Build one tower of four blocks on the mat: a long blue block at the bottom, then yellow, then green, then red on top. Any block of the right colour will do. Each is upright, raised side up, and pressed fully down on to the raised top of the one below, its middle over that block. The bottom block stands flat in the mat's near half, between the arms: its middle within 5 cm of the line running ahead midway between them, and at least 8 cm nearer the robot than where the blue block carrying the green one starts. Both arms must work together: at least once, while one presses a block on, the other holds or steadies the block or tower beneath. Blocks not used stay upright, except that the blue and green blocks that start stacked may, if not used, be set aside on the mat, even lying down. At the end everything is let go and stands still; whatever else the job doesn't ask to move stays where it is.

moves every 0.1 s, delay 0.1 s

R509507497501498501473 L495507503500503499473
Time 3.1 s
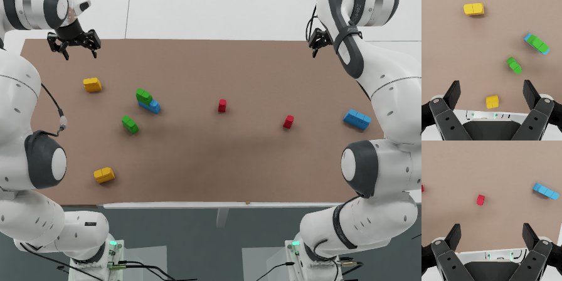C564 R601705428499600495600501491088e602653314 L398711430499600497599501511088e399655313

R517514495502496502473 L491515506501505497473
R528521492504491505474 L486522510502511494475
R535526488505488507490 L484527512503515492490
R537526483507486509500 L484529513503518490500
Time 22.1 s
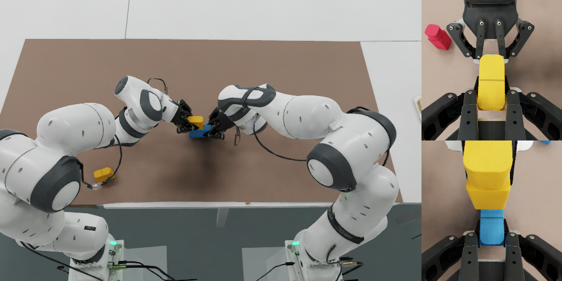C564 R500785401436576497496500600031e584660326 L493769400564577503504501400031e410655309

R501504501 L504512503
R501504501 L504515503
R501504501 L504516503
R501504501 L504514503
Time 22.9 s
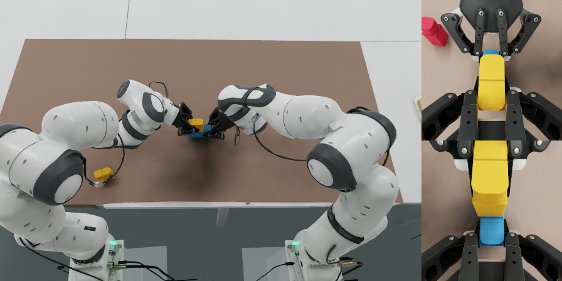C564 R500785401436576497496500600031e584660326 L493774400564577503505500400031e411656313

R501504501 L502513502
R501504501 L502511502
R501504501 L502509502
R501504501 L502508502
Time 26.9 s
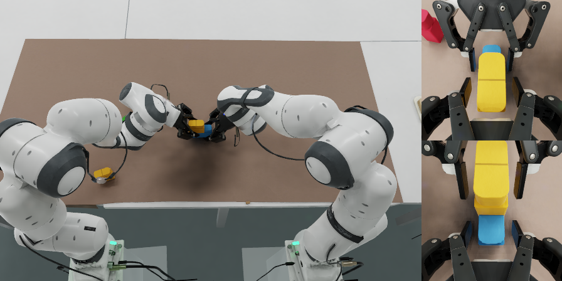C564 R500788402436577497496500600061e583660327 L494779401564577502505499400061e411657317

R529455498 L462454497
R534449494 L454453495
R537447489 L448457492
R539448485 L444466490499502503500
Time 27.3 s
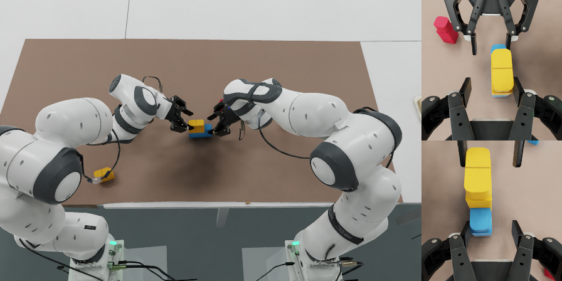C564 R505781406435576498496498600061e586659325 L487769405566575503504501400061e409655312

R540449483 L442473490499505504500
R541451482498502498500 L441481492499509505500
R541453483498503498500 L441486494499513505500
R541455484497504498500 L443489497499516504500
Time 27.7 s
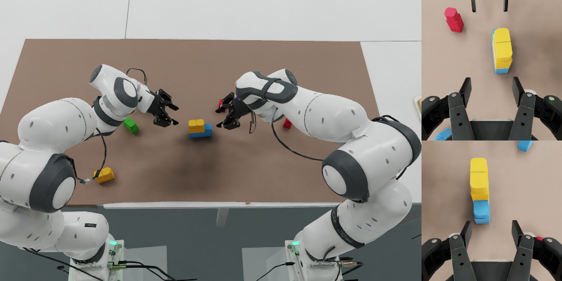C564 R513769408435576499496498600061e591655317 L473764406565576500499501400061e406654306

R542456485497505498500 L445490500499517503500
R542460489497505498500 L446493503499517503500
R542463493497505498500 L448497506498517503500
R540471500497505498500 L448500507498518503500
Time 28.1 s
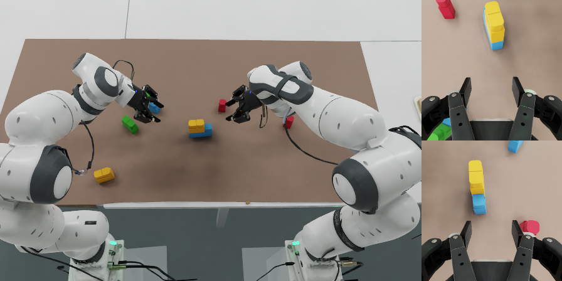C564 R522760410434576502501498600061e595653310 L457762408562578491483502401061e404654309

R537479506497505498500 L448501508497518502500
R530489513497505498500 L448502508497518502500
R523497518497505498500 L447501508497518501500
R516506522497505498500 L447501507497518501500
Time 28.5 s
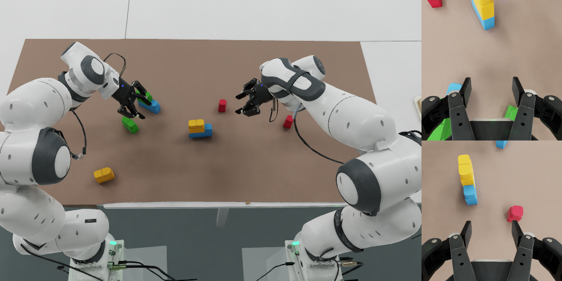C564 R531756416435575506506497600061e597653310 L444764412559579481466503406061e400656318

R511513526496505498500 L446500506496518501500
R506520528497505498500 L446501506496518501500
R501521527497505499500 L447500505496517501500
R499514520498504499500 L459498502496513501500
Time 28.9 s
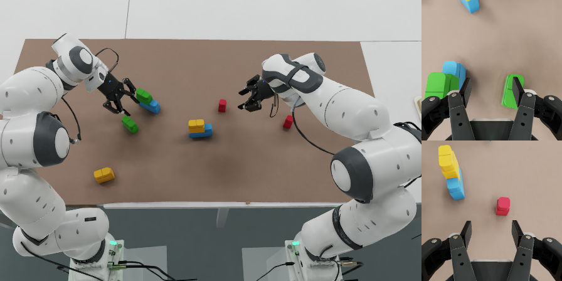C564 R534762424436576508511499599061e596654317 L430767416555578471450503413061e396660328

R494510513498504500500 L463499500496511501500
R490506508499504501500 L466498497496510502500
R488504504500504501500 L467498495497510502500
R488502501 L469496494497509502500
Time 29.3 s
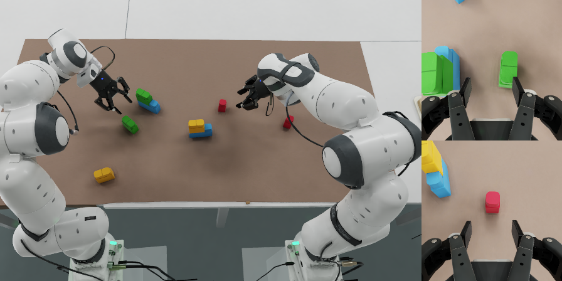C564 R532769429437577509515500599061e594657325 L422770418553577464441503419061e393664335

R489500500 L476497490497507502500
R491498499 L482497488496505503500
R492497499 L486497485496504503500
R493496499 L488497485497504503500
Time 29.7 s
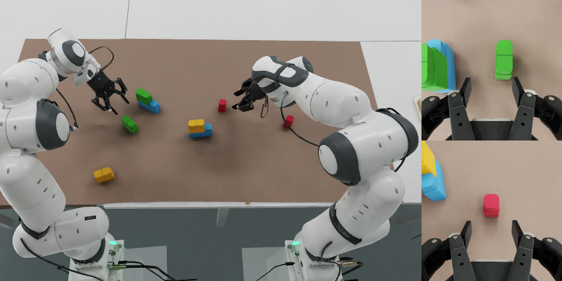C564 R529773430437577510516500599061e592658327 L419773419552576461437504423061e391667339

R493496499500501501500 L489497484497504503500
R492496499 L490498484497504503500
R493495499 L490497484497503504500
R495493499 L490495485497503504500
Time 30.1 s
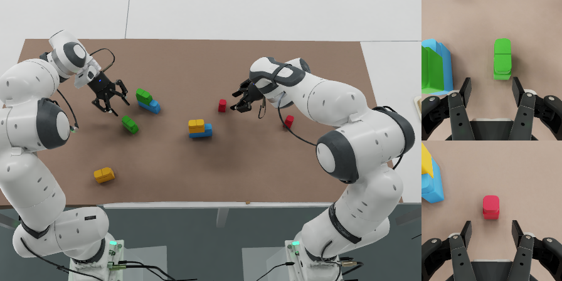C564 R528775430437577510517501599061e591659329 L419775418551576460435504424061e391667340

R497491498 L489493486498502504500
R498489498 L489491486498502504500
R499488498 L488491487498502504500
R499489497 L488491487498502504500
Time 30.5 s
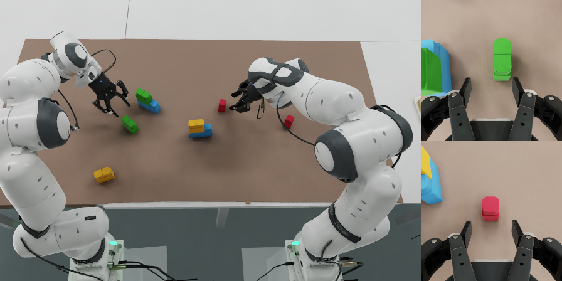C564 R527776431437577510517501599061e591660330 L419775418551576459434503425061e391668340

R500490496 L491490488498501503500
R502492495 L493490490
R503493495 L495491493
R503495495 L497495494
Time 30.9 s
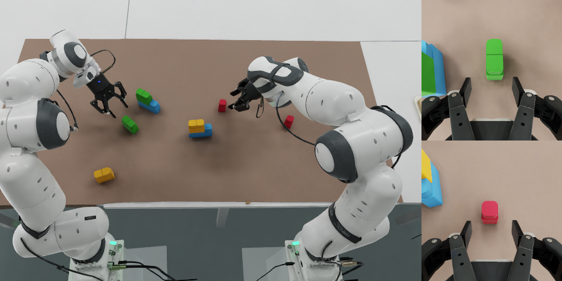C564 R526774431437577511517500599061e591659329 L417774416548576457432501426061e391667339

R503498494 L499499496
R502501494 L501501498
R501501495 L501502500
R500501497 L501502502
